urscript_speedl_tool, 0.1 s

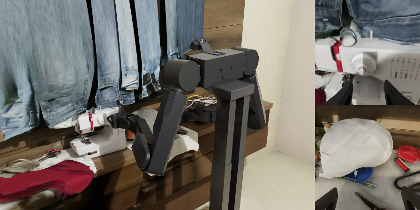R 99 785 1937, -77 34 54, 58 -1 82, 81. L -232 674 1654, -67 16 72, 73 2 68, 39. Camera 906, 0 34 94, 100 0 0

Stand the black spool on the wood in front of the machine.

speedl(in_tool([0.000, 0.000, 0.000, 0.00, 0.00, 0.00]), a=5) # right
rq_move(47) # right
speedl(in_tool([0.076, -0.064, 0.074, 0.30, 0.24, -0.03]), a=5) # left
rq_move(154) # left
